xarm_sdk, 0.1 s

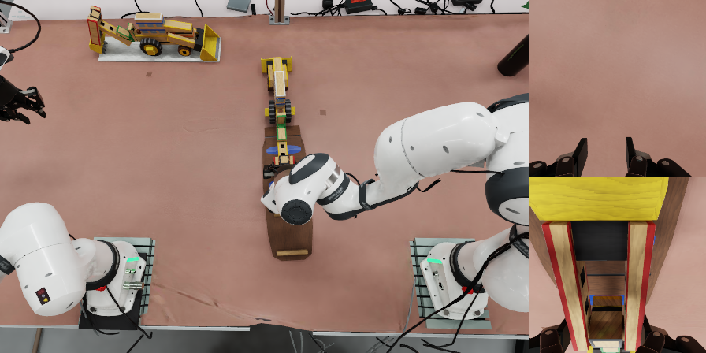R 317 -9 79, 62 5 -78, -5 100 3, 68. L 391 705 271, 0 0 -100, 42 -91 1, 44. Camera -49 27 1057, 31 3 -95, 0 -100 -3
right.set_servo_cartesian([316.8, -9.3, 78.8, 178.2, 38.4, -178.4])
right.set_gripper_position(649)
left.set_servo_cartesian([390.9, 704.7, 271.3, 179.7, 0.0, 24.5])
left.set_gripper_position(425)

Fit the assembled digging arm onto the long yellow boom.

right.set_servo_cartesian([307.2, -10.5, 80.1, 178.9, 36.4, -177.5])
right.set_gripper_position(262)
left.set_servo_cartesian([390.8, 704.7, 271.4, 179.8, 0.0, 24.6])
left.set_gripper_position(426)
